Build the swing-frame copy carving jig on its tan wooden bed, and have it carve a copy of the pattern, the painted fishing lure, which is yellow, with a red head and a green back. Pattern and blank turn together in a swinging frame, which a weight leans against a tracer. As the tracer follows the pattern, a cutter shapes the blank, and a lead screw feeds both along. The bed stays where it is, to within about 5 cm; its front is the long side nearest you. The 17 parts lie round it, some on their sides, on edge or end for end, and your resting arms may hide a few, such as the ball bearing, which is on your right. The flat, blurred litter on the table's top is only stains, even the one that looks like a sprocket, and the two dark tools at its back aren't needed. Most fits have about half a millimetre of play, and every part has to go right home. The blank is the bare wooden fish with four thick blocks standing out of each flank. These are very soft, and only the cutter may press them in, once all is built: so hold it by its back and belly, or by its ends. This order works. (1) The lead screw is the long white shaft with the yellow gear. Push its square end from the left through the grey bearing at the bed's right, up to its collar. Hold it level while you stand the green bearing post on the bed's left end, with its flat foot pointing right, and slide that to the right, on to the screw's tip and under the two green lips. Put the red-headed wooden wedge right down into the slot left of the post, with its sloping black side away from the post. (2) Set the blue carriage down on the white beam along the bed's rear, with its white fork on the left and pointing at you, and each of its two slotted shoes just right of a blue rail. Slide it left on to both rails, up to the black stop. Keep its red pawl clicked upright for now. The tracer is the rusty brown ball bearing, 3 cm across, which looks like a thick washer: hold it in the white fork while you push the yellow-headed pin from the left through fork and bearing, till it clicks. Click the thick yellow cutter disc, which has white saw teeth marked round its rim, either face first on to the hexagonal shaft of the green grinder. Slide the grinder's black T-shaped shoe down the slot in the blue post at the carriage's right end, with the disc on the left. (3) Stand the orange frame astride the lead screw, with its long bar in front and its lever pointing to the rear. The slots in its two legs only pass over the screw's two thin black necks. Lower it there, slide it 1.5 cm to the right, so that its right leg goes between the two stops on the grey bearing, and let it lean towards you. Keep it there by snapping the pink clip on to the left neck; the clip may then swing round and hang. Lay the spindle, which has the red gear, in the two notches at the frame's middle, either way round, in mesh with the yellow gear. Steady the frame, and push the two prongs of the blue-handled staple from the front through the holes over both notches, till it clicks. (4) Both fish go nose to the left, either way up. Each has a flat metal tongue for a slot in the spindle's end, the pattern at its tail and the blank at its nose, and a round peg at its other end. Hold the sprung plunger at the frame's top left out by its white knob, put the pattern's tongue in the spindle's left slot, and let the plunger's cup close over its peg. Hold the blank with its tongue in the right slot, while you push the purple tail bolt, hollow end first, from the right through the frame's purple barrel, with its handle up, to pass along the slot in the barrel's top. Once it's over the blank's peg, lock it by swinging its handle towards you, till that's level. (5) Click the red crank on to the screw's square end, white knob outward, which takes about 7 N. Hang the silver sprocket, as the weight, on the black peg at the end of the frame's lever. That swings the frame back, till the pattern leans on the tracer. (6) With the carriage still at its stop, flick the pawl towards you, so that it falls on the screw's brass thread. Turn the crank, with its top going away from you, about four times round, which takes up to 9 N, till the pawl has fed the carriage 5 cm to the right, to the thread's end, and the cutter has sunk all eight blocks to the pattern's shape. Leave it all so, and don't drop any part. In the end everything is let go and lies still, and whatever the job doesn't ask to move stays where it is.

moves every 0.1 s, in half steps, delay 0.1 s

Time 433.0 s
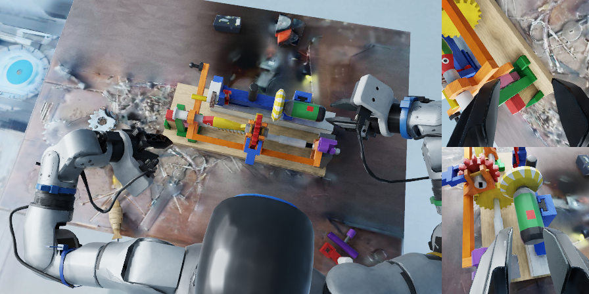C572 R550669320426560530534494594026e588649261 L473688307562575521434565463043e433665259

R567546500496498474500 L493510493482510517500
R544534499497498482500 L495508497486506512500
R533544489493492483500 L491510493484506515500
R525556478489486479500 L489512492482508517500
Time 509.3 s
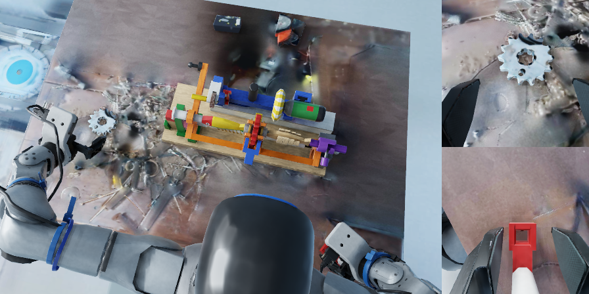C572 R555710264458584535563499578035e587639222 L430704324532566568591498459078e433644265

R497502492498500500480
R497502492498500502487
R497502492498500502487
R497502494498500500487
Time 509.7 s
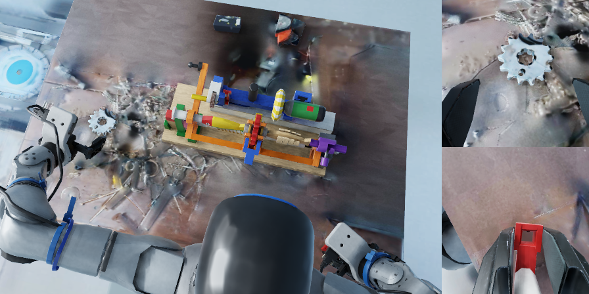C572 R555710264458584535563499578023e587639222 L430704324532566568591498459078e433644265

R499502494
R499504494
R497502494
R497502492
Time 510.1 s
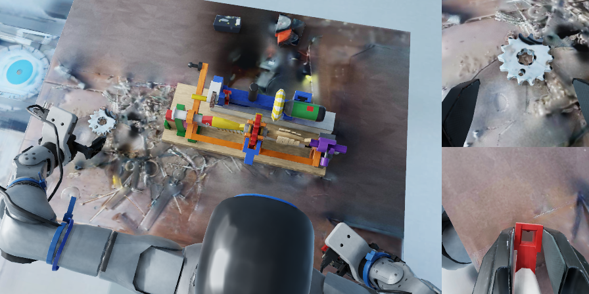C572 R555710264458584535563499578023e587639222 L430704324532566568591498459078e433644265

R497504490
R497502492
R497502492
R497502492
R497502494
R497502494
R497502492
R497504492
R497502492
R497502492
R497502492
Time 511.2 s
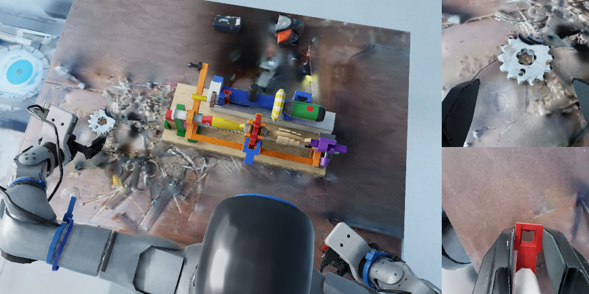C572 R555710264458584535563499578023e587639222 L430704324532566568591498459078e433644265

R497502494
R497502492
R497502492
R497502492
R497502492
R497502494
R497502494
R497502492
R497504492
R497502492
R507482503499504508490
R519462515500506516490
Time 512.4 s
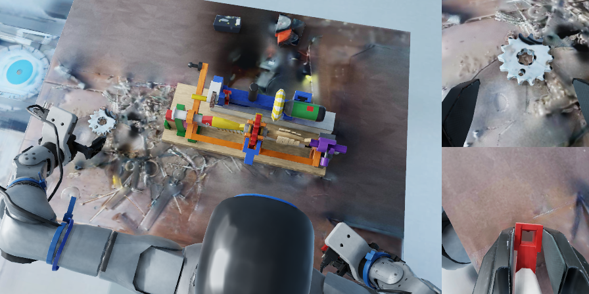C572 R555710264458584534563500578023e587638221 L430704324532566568591498459078e433644265

R529454528508510527490
R533458529513510534490
R533468519510512541490
R535472517507512545490
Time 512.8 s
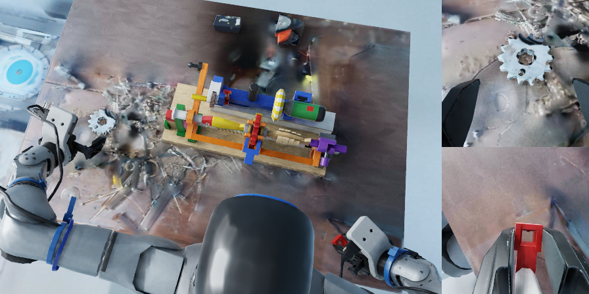C572 R560704268447575540566507574023e585639217 L430704324532566568591498459078e433644265

R535478515499512547490
R539484516495514547490
R539490518487514547490
R540494520481512545490
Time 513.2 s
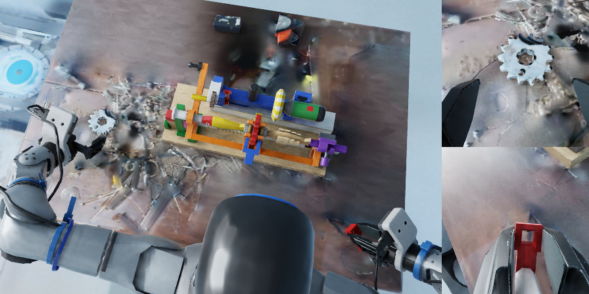C572 R566699273432558545566523571023e587643219 L430704324532566568591498459078e433644265

R536502523472512541490
R534506525465514538490
R529510528459514535490
R525512531454516531490
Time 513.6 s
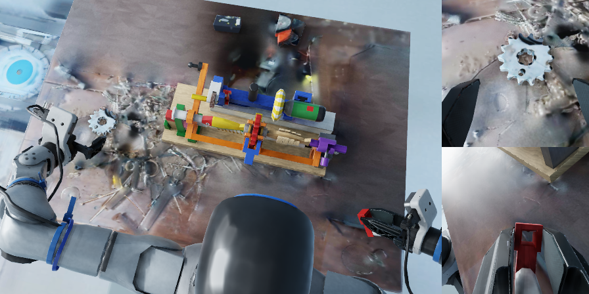C572 R571698280422546543562545565022e590650226 L430704324532566568591498459078e433644265

R517512532452516530490
R513512532452518528490
R507510535456520527490
R506510538455520525490
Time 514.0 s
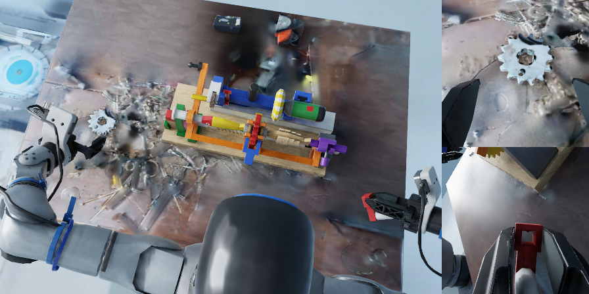C572 R573698288418541539556568548022e591656236 L430704324532566568591498459078e433644265

R502508538457520525490
R498506541459522524490
R496506539462524526490
R492502540466524528490
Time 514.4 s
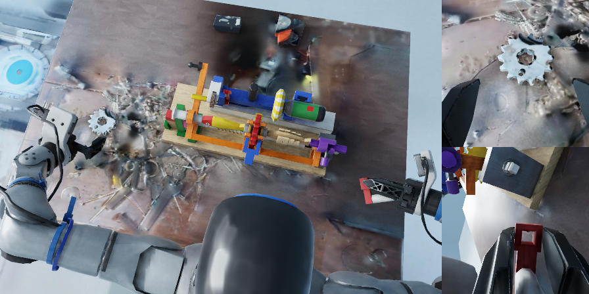C572 R572698296416537540548584525022e590660246 L430704324532566568591498459078e433644265

R490500540470524529490
R488496538475524532490
R485496537479524534490
R487496532483524533490
